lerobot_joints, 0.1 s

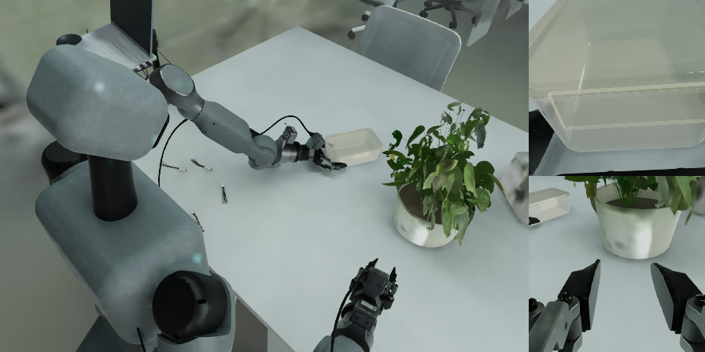R joints -114 51 73 133 53 -20 -13, 418 -330 159, 93 25 -29, 26 -97 -1, 41. L joints 154 66 -77 -69 -110 -24 -10, 769 60 12, 84 -42 -36, -45 -89 0, 96. Camera -144 -518 999, 48 50 -72, 72 -69 0
{"right_j1.pos": -113.8, "right_j2.pos": 51.1, "right_j3.pos": 72.7, "right_j4.pos": 133.1, "right_j5.pos": 52.7, "right_j6.pos": -19.7, "right_j7.pos": -13.3, "right_grip.pos": 41, "left_j1.pos": 154.2, "left_j2.pos": 65.9, "left_j3.pos": -76.8, "left_j4.pos": -69.4, "left_j5.pos": -110.2, "left_j6.pos": -23.6, "left_j7.pos": -10.2, "left_grip.pos": 96}

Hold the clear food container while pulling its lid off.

{"right_j1.pos": -113.8, "right_j2.pos": 51.1, "right_j3.pos": 72.7, "right_j4.pos": 133.1, "right_j5.pos": 52.7, "right_j6.pos": -19.7, "right_j7.pos": -13.3, "right_grip.pos": 40, "left_j1.pos": 154.0, "left_j2.pos": 65.9, "left_j3.pos": -76.9, "left_j4.pos": -69.5, "left_j5.pos": -110.3, "left_j6.pos": -23.4, "left_j7.pos": -10.2, "left_grip.pos": 55}
